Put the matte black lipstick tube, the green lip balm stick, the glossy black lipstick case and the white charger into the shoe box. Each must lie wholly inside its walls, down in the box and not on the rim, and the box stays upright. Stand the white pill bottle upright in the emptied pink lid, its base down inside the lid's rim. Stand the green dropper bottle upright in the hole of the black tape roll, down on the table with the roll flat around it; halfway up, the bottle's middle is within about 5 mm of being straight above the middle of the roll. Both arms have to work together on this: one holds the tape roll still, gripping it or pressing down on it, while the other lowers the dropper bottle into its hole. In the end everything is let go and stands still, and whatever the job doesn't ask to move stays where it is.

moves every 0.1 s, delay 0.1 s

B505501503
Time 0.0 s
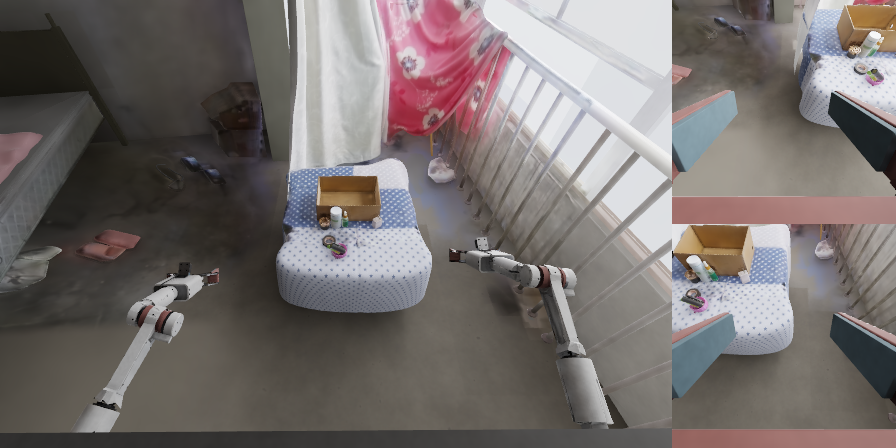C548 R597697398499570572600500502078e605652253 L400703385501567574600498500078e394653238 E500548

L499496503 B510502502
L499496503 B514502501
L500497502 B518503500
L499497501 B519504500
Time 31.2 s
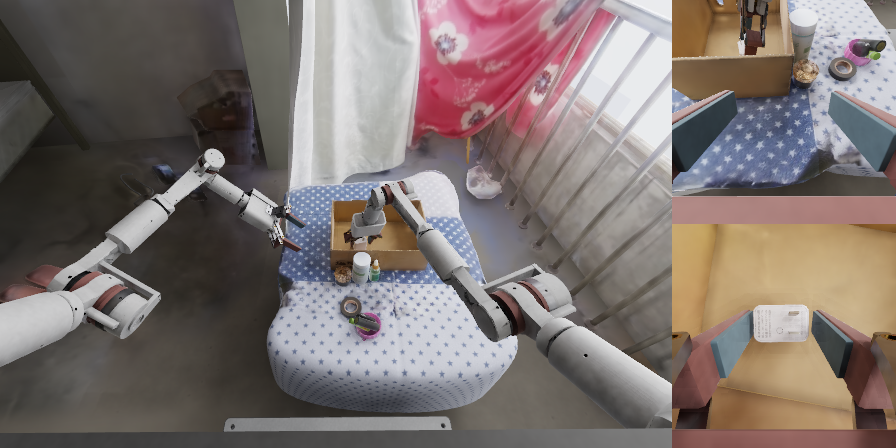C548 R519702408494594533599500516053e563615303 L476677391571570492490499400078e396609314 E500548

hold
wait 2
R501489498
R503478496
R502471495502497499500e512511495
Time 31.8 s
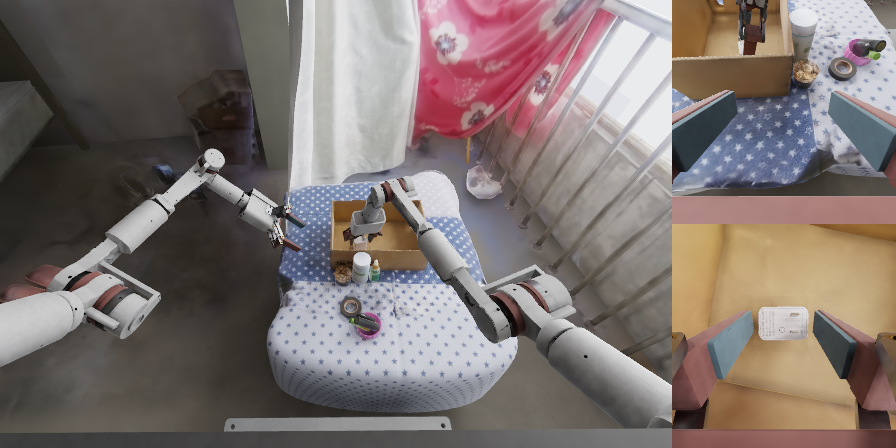C548 R519698407494594534599500517054e564616302 L476677391571570492490499400078e396609314 E500548

R501470492503494498500e514514494
R501466489505490496500
R500462486507487495500
R500461484508486494495
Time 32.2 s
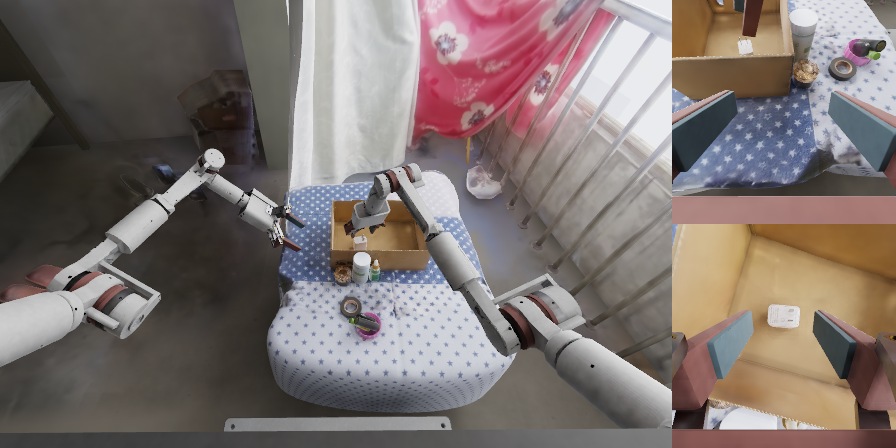C548 R519683403494592538596495528054e569622299 L476677391571570492490499400078e396609314 E500548

R501462484508486494495
R500462485508486494490
R500463485507486495490
R500472488505490496490e517503501
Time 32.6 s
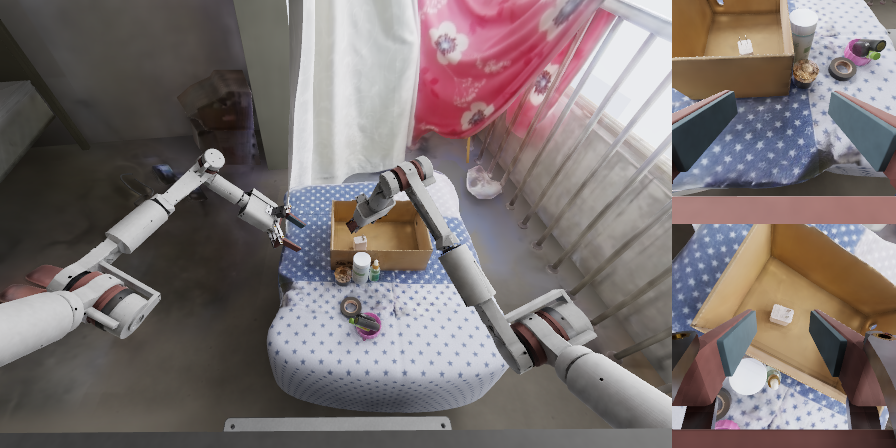C548 R518666397493588547587482546045e574627295 L476677391571570492490499400078e396609314 E500548

R501480492504493497492e514501503
R502490497502496498495
R501497500
hold
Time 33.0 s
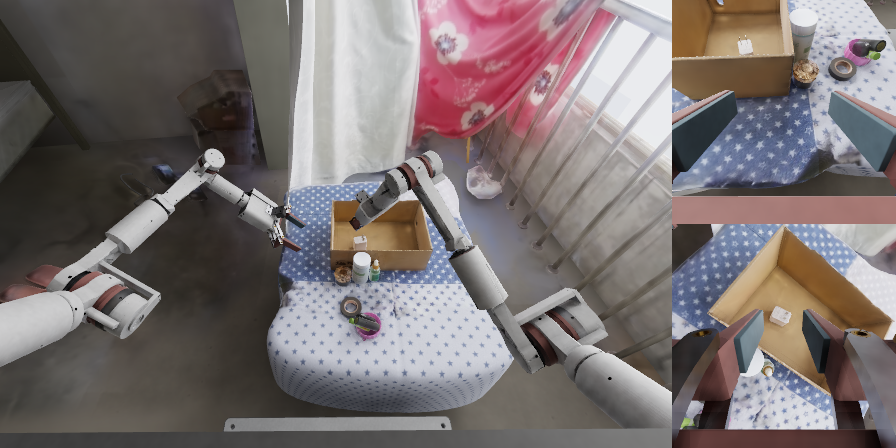C548 R518659394491586550582477553036e579628295 L476677391571570492490499400078e396609314 E500548

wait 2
R502504497501499499500e503505496
R507511490504497497500e511513487
R512521479506495494500e520522476
R513530465507492491500e528529465
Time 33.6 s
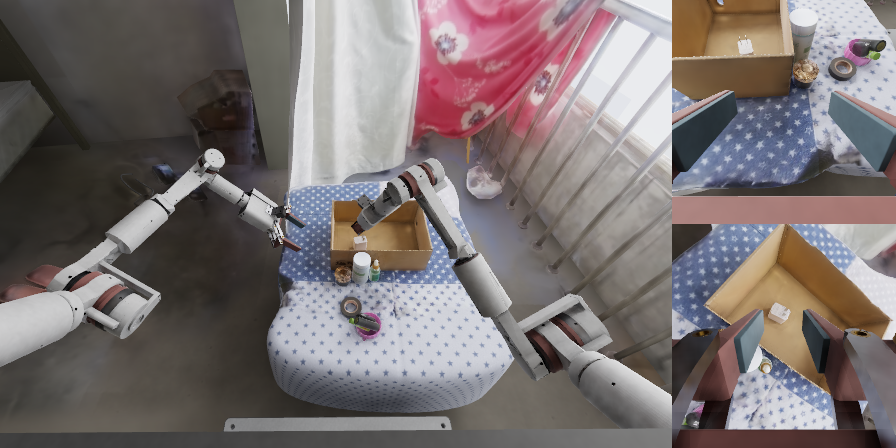C548 R520662391492584553579473554035e582632291 L476677391571570492490499400078e396609314 E500548

R511535450509488490500e535532454
R506537435509485490500e540533444
R500536421507483491500e541528439
R493530412506482494500e540522438
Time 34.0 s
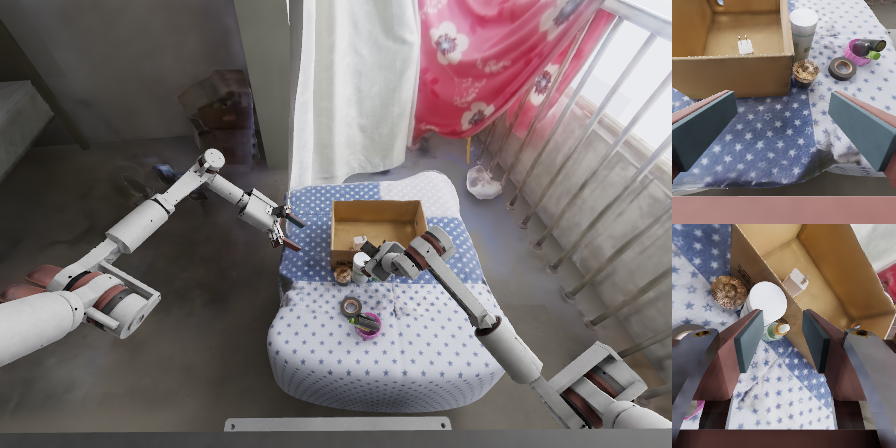C548 R523675369493578563563455563035e596643272 L476677391571570492490499400078e396609314 E500548

R490523410504482496500e538515441
R489517416502483497500e532509448
R491510432501487498500e524505460
R495505457501493499500e515502475
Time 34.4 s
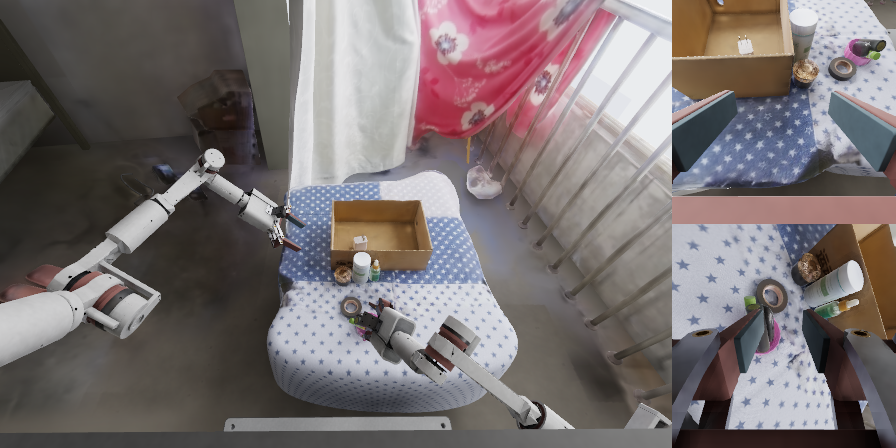C548 R518683334481575564543448574035e610649250 L476677391571570492490499400078e396609314 E500548

R498502483e507501490
R500501497
hold
hold
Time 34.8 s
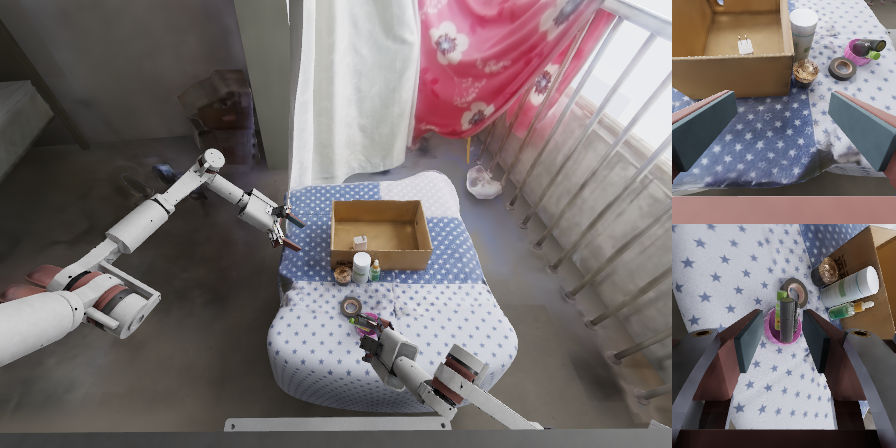C548 R517684326479574563539447575035e613650245 L476677391571570492490499400078e396609314 E500548

hold
R499504502
R498506504
R498506504
R498504503499500501500
R498504503
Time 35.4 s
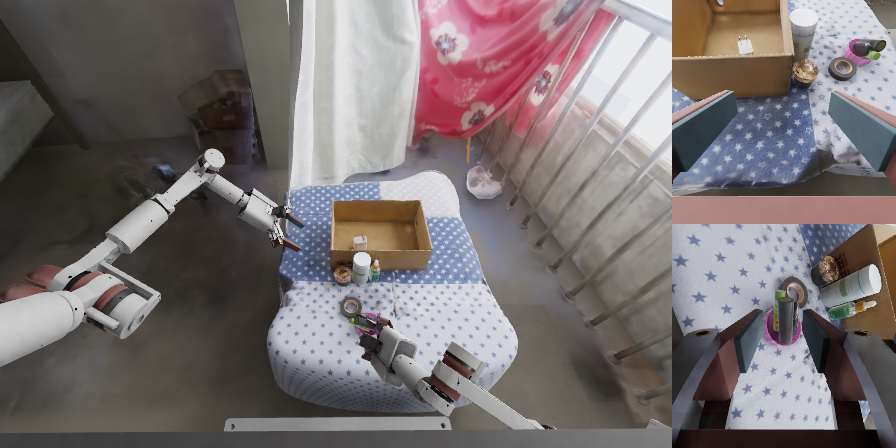C548 R517685327479574563539447575035e613649245 L476677391571570492490499400078e396609314 E500548

R499504503
R499504503
R499504503e497502495
R499502502e497502495
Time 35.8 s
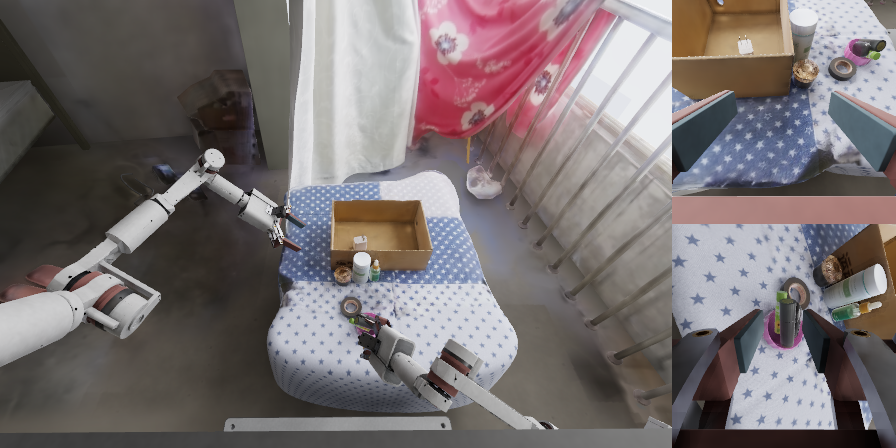C548 R516687329478574563540448576035e613649246 L476677391571570492490499400078e396609314 E500548

hold
hold
hold
R499507509
R498514518501501499500
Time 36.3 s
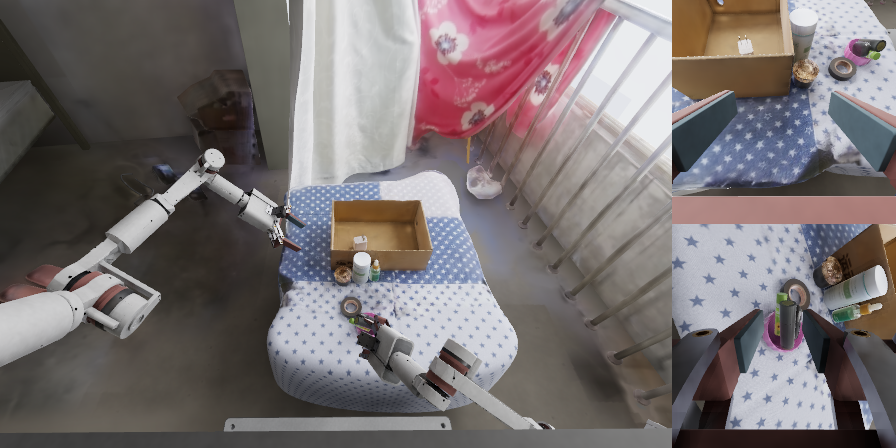C548 R516688329478574563540448576035e612650245 L476677391571570492490499400078e396609314 E500548

R498514518
R496512513
R496512511
R496513510
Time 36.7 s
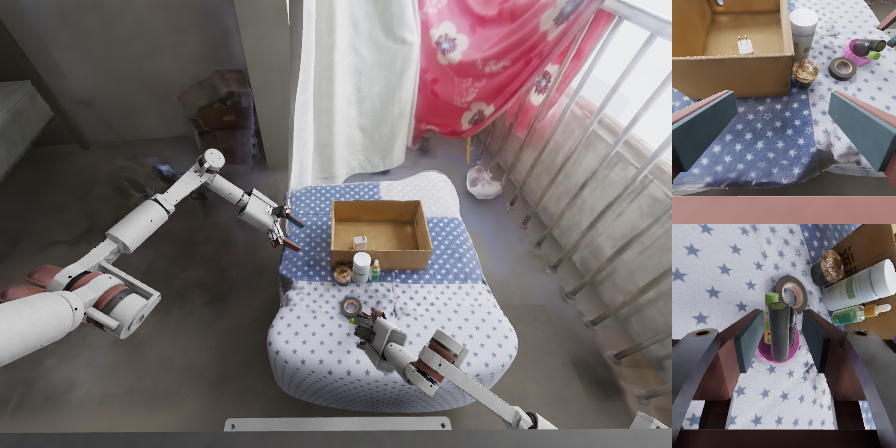C548 R515693337479574564540447574035e610650248 L476677391571570492490499400078e396609314 E500548

R498508506
R500502501
R500500500500500500495
R500500500500500500495
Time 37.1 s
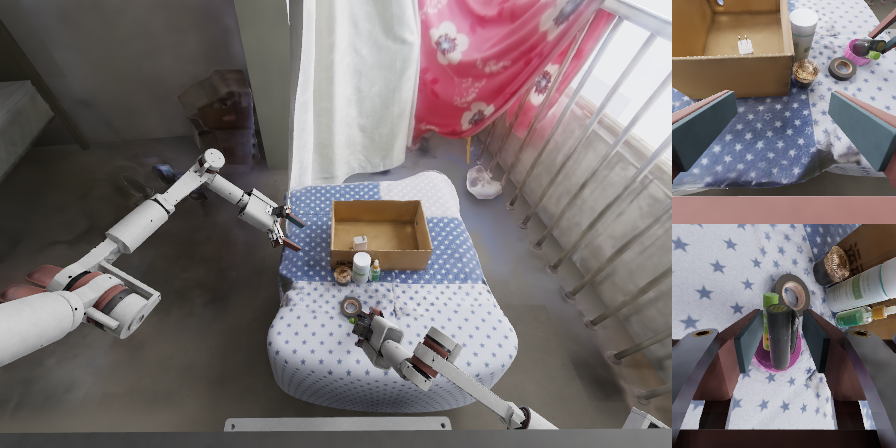C548 R515695339480574564540447574035e609650249 L476677391571570492490499400078e396609314 E500548

R500500500500500500492
R500501500500500500492
R500500500500500500492
R500500500500500500492
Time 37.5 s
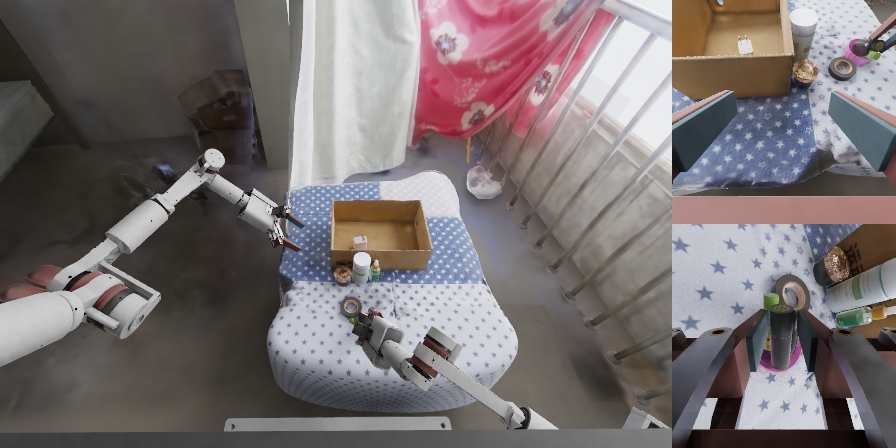C548 R515695338480574564540447574024e609650249 L476677391571570492490499400078e396609314 E500548

R500501500500500500494
R500501500500500500495
R500500500500500500495
R500500500500500500495
R497489501500500500506
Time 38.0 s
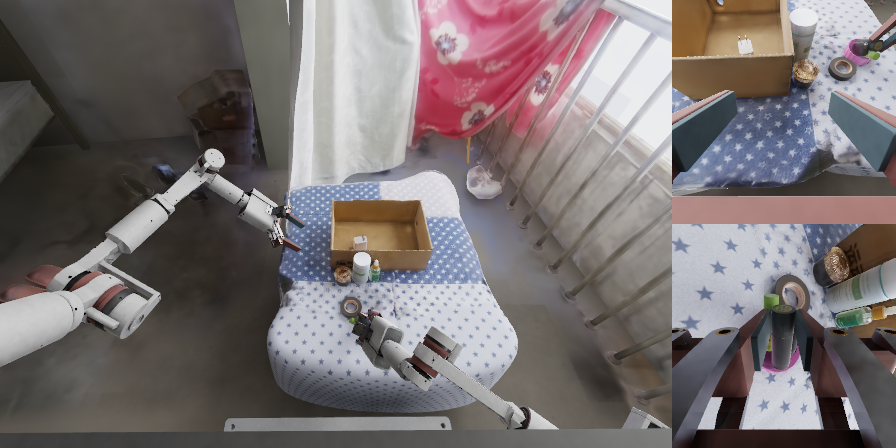C548 R515695338480574564540447574022e609650249 L476677391571570492490499400078e396609314 E500548

R494478501
R494472501
R496471501
R497483501
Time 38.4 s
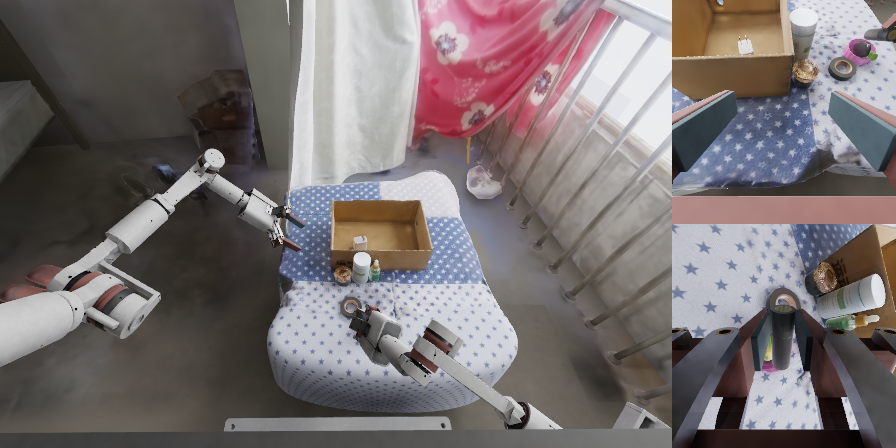C548 R513687338479574564540447575022e607650251 L476677391571570492490499400078e396609314 E500548

R498495501
hold
hold
R504494511499499497500
R508487522498499495500
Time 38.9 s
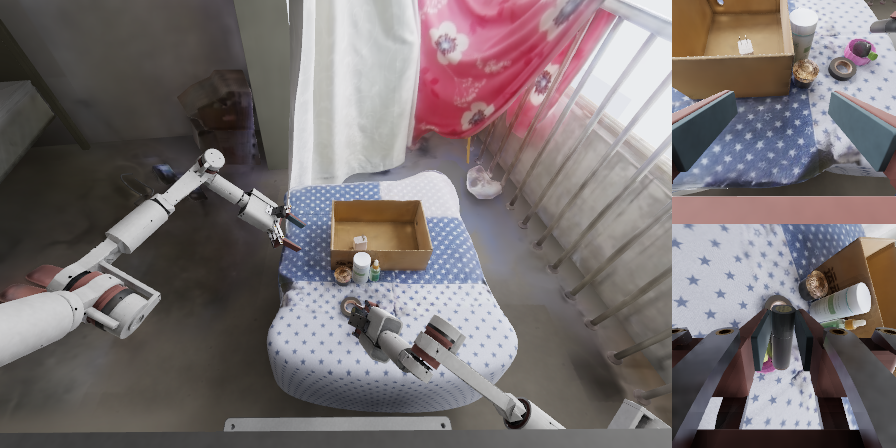C548 R512684339479575563539447575022e605649254 L476677391571570492490499400078e396609314 E500548

R512477536498499495500
R514472542498498494500
R513474541499498494500
R510479534499498495500
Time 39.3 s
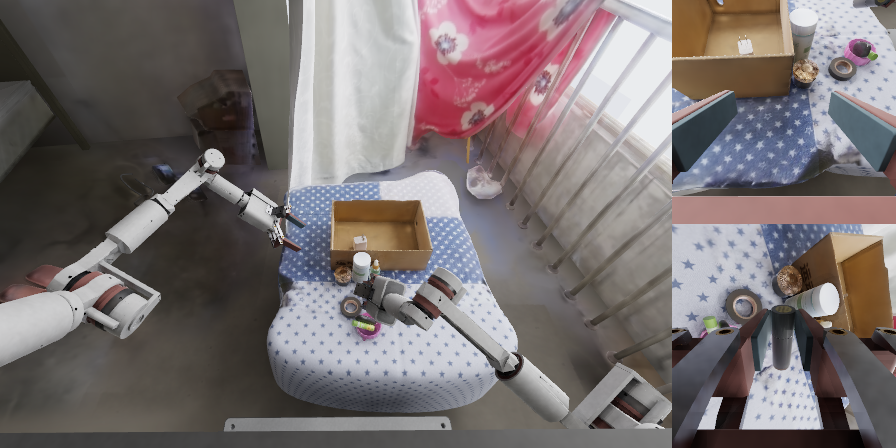C548 R518675353485578560532446578022e603645268 L476677391571570492490499400078e396609314 E500548

R510481531499499495500
R506488519
R506492520499499497500
R510492528499498496500
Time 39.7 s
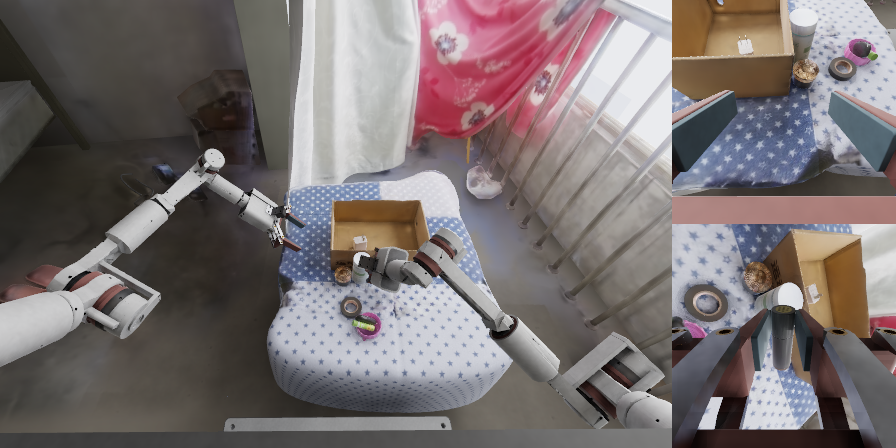C548 R521669364489580558527446580022e601640279 L476677391571570492490499400078e396609314 E500548

R511488534499499495500
R507493520499499497500
R506496521499499497500
R511499528499499496500
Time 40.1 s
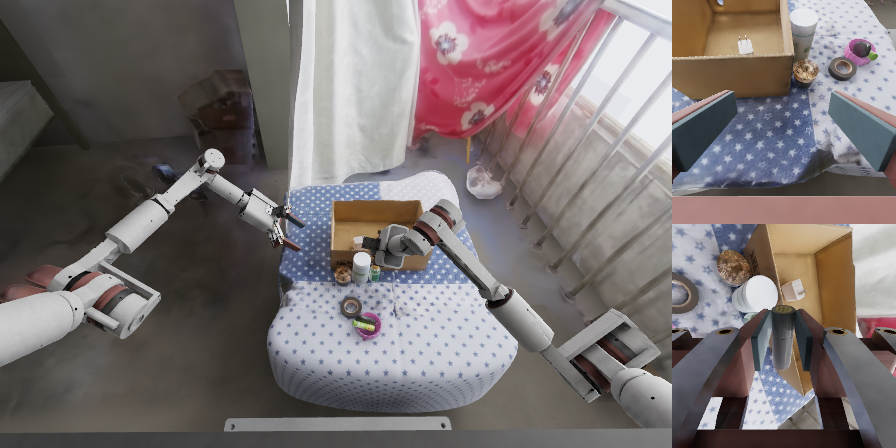C548 R525666374492582557523446581021e600635288 L476677391571570492490499400078e396609314 E500548

R512497534499499495500
R507498521499499497500
R506502521499499497500
R510509528498498495500
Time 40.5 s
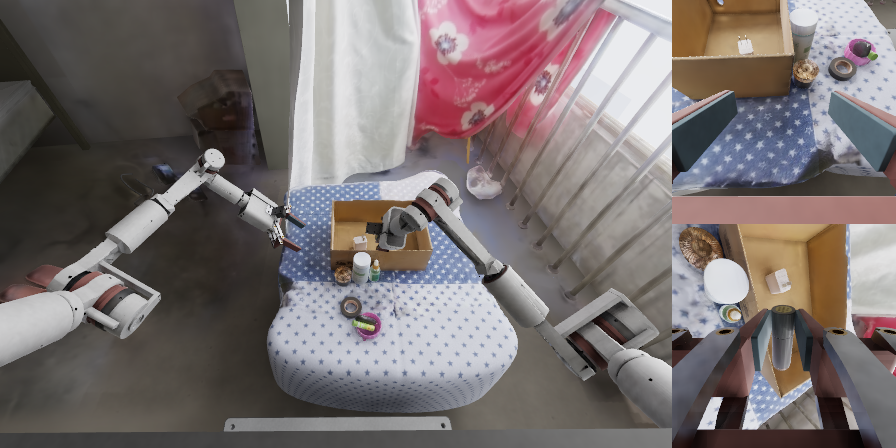C548 R529666385496583555518447583021e599630294 L476677391571570492490499400078e396609314 E500548

R512509532498499495500
R507505519
R506510517499499497500
R508518523499498495500
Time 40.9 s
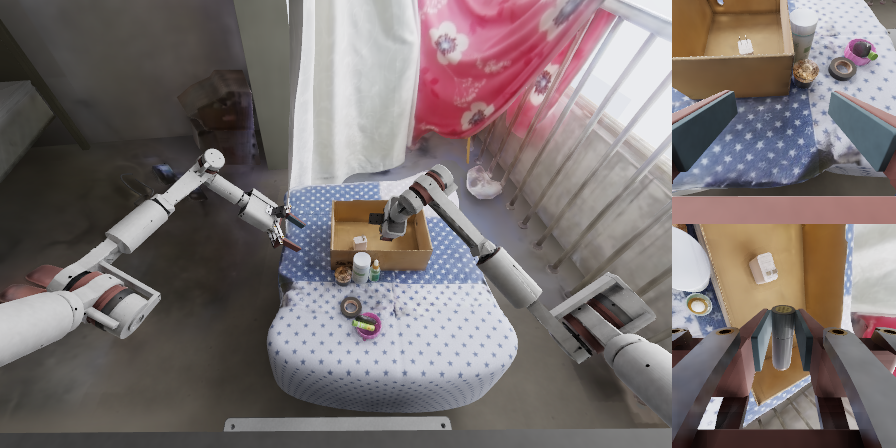C548 R533669395500585553514448584021e598626299 L476677391571570492490499400078e396609314 E500548

R510520527498498495500
R506512516499499497500
R506513515499500497500e488500501
R507522520498499496500e483498503
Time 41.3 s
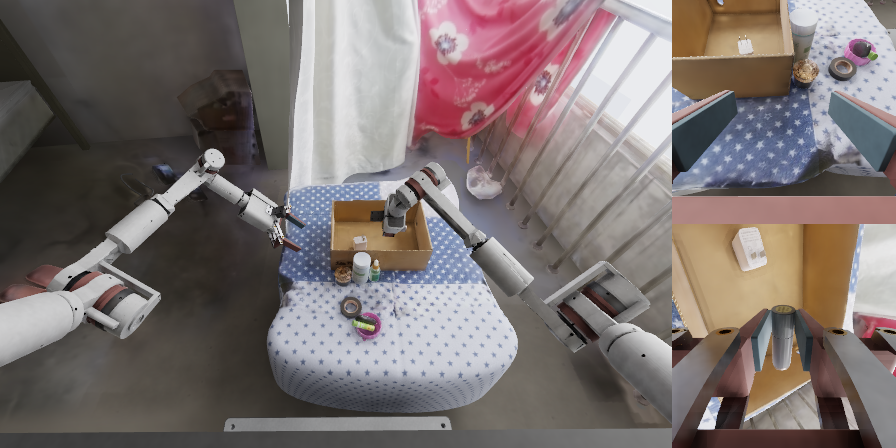C548 R537676404504586552508448585021e595623302 L476677391571570492490499400078e396609314 E500548

R507526522498499496500
R504515513499499497500
R504514513499499497500
R507521521499498496500
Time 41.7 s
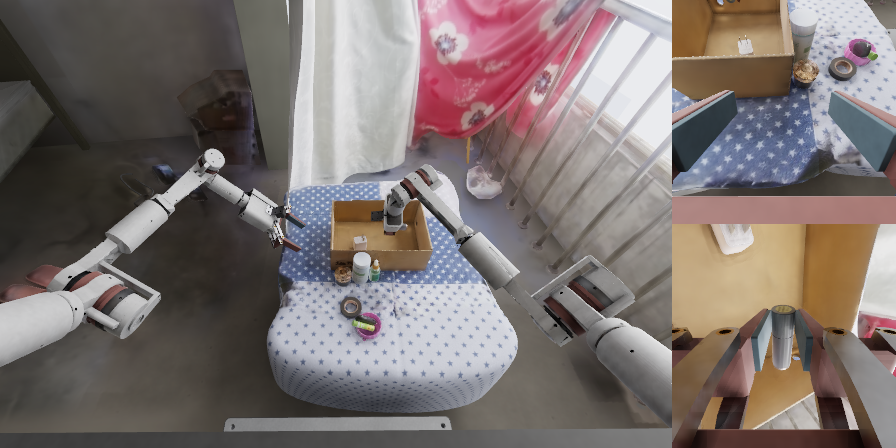C548 R539684411507586550505450586021e589621304 L476677391571570492490499400078e396609314 E500548

R508523522498498495500
R505514514499499497500e481493504
R503511511499500498500e482495502
R502515510499500498500
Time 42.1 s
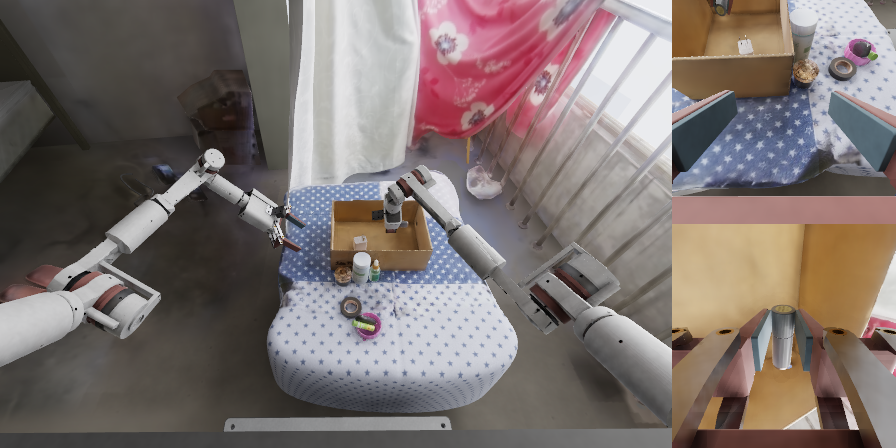C548 R542691419511587549500451587021e583617307 L476677391571570492490499400078e396609314 E500548

R502514509499499497500
R502510508
R501506504
R501506501
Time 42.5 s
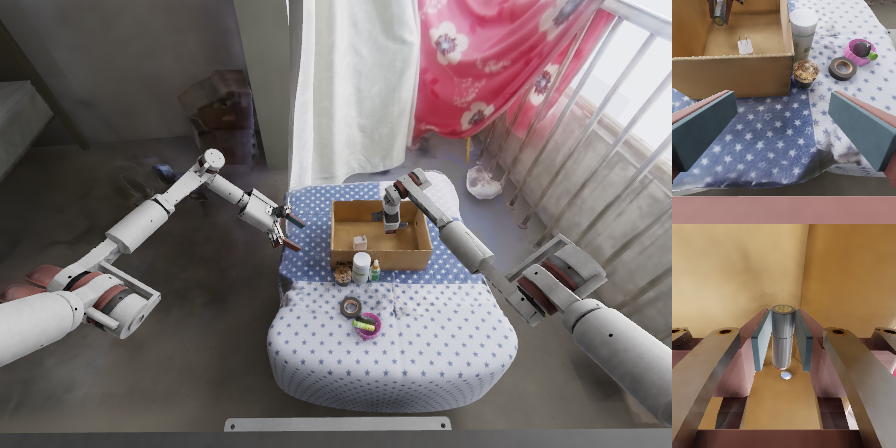C548 R544696422513587548498452588021e578614309 L476677391571570492490499400078e396609314 E500548

R500507500
R500507500
R500506500
R500506500
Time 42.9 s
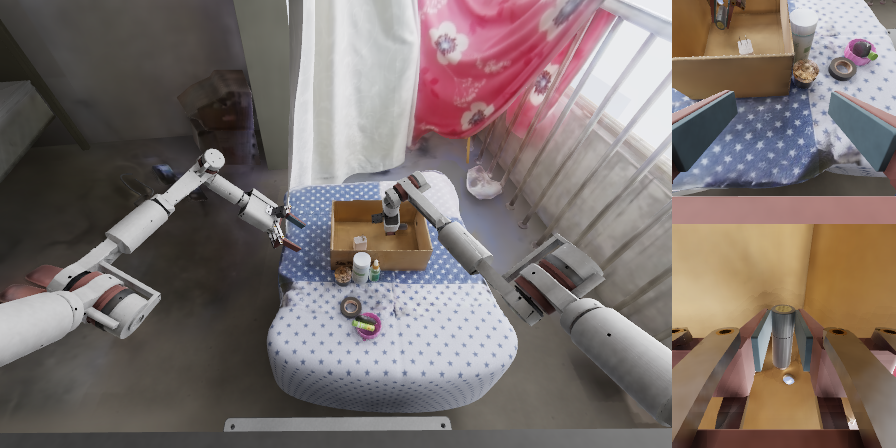C548 R544699423513587548498452588021e577614309 L476677391571570492490499400078e396609314 E500548

R499505500e493502497
R500505499e493502497
R498505499
R499504499500500500516
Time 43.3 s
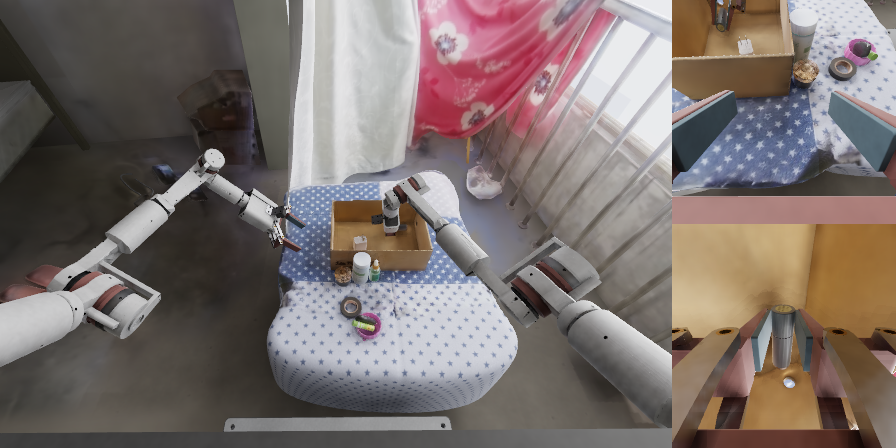C548 R544700423514587548497452588021e575614308 L476677391571570492490499400078e396609314 E500548

R500501500500500500516
R500501500500500500512
hold
hold
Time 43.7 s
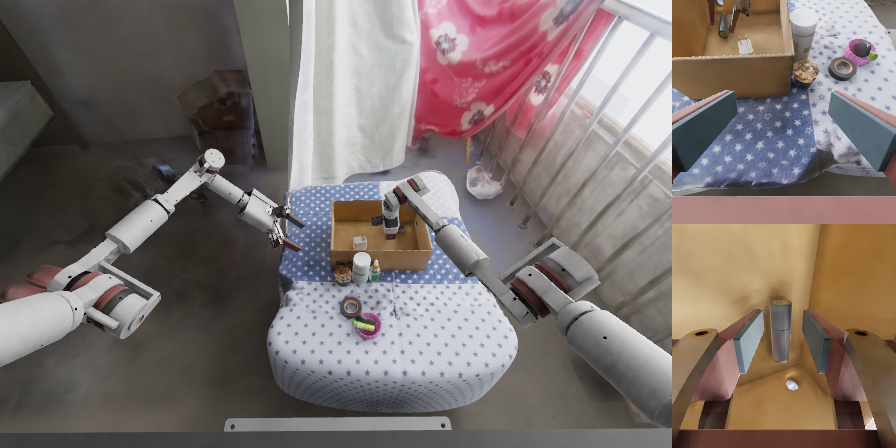C548 R544701423514587548497452588036e575614308 L476677391571570492490499400078e396609314 E500548

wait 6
R500487498
R500475495
R499470491497499503495
R497470486494499505495
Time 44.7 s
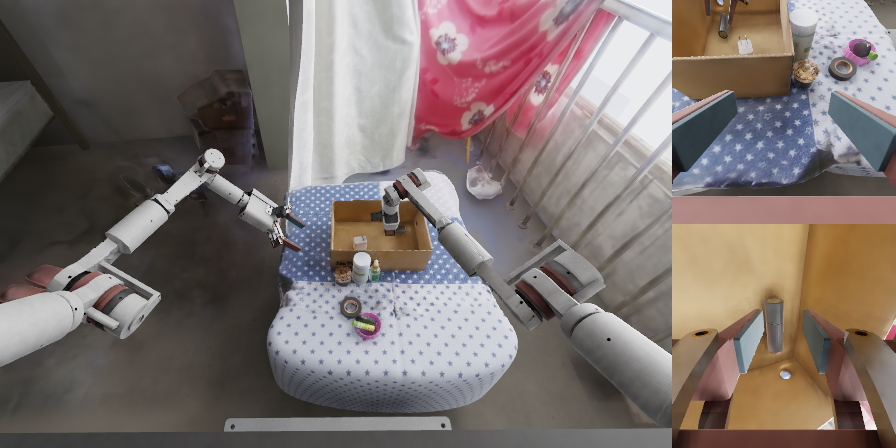C548 R543694421513587547497453588036e578615308 L476677391571570492490499400078e396609314 E500548

R496464482492499508492
R494461478489498511495
R495467473488498512500
R495474469488498512500e507503498
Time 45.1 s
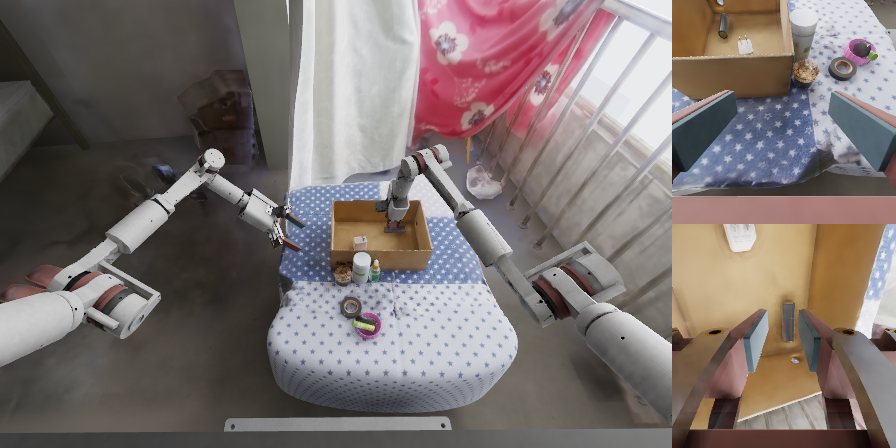C548 R540680411500594534500466594028e584615309 L476677391571570492490499400078e396609314 E500548

R494484467489498511500e503508494
R492492466489499511500
R495496473492499508500
R495498474493499507500
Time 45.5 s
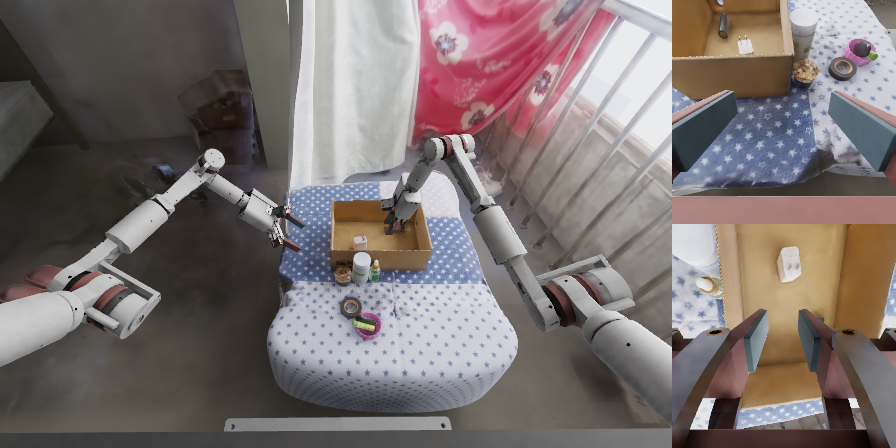C548 R537673398484597518502482598028e587617307 L476677391571570492490499400078e396609314 E500548

R493500468491499508500
R494501470492499507500
R494502470492499508500
R493503467491498509500
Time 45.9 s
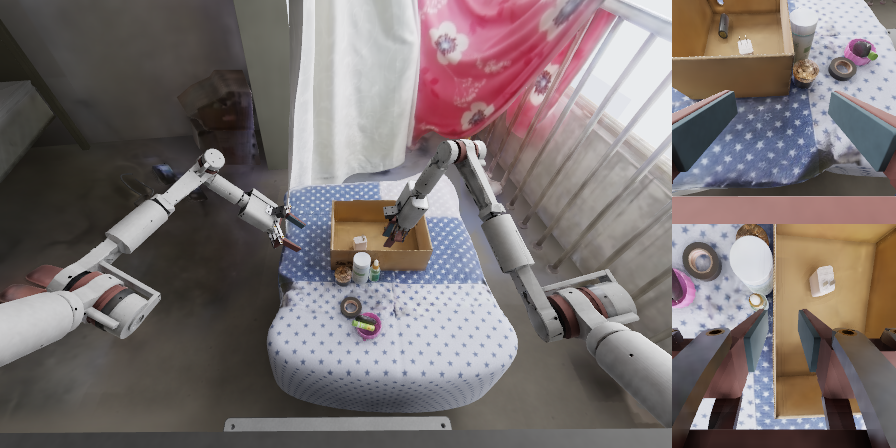C548 R534673385473596506501494600028e588621303 L476677391571570492490499400078e396609314 E500548

R495504470492498507500
R494506470491499507500
R493508467490499509500
R495508471492499508500
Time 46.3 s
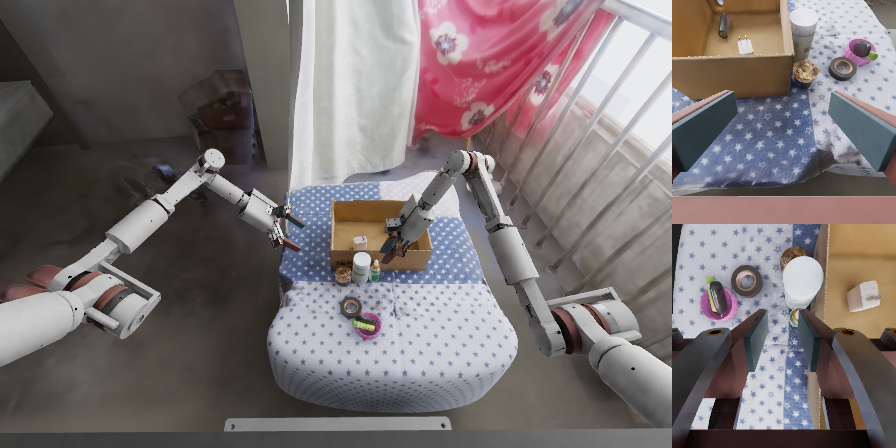C548 R531674372461592493499507600028e590625299 L476677391571570492490499400078e396609314 E500548

R495510471492499507500
R493512468491498508500
R494512471491498508500
R494512474492499507500
